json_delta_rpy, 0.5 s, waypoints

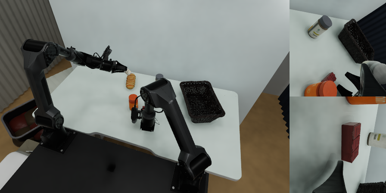R 351 -35 56, 85 15 -51, 50 9 86, 79. L 405 138 264, 48 -79 -39, -38 -59 72, 26. Camera -296 -210 846, 67 22 -72, 31 -95 1

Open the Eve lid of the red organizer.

{"right": {"position": {"x": 0.0, "y": 0.1, "z": 0.0}, "rotation": {"roll": 0.0, "pitch": -0.1, "yaw": -0.2}}, "left": {"position": {"x": -5.9, "y": 4.3, "z": 8.0}, "rotation": {"roll": -3.1, "pitch": -0.8, "yaw": 1.2}, "grip": 0.16}}
